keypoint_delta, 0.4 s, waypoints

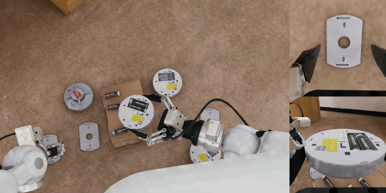R -29 976 262, -92 17 36, 36 0 93, 97. L -302 1159 191, -6 96 26, 98 0 22, 78. Camera 1192, 0 95 30, 100 0 0

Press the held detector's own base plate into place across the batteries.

R500500500515500538485500462 L497522504496501499505500500
